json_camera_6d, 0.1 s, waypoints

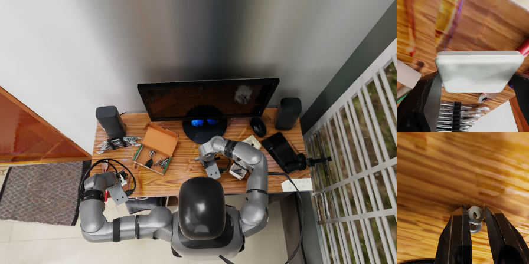R 37 137 1111, 3 39 92, -94 33 -11, 16. L -323 195 1043, -8 18 98, -89 43 -16, 64. Camera 1092, -2 -39 -92
{"right": {"position": [0.037, 0.137, 1.111], "rotation": [0.345, 0.861, -0.374, -0.938, 0.328, -0.110], "gripper": 0.016}, "left": {"position": [-0.323, 0.195, 1.043], "rotation": [0.454, 0.882, -0.126, -0.887, 0.434, -0.157], "gripper": 0.064}}

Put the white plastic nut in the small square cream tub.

{"right": {"position": [0.046, 0.104, 1.059], "rotation": [0.153, 0.907, -0.392, -0.988, 0.149, -0.040], "gripper": 0.000}, "left": {"position": [-0.323, 0.195, 1.044], "rotation": [0.443, 0.888, -0.123, -0.892, 0.424, -0.155], "gripper": 0.023}}
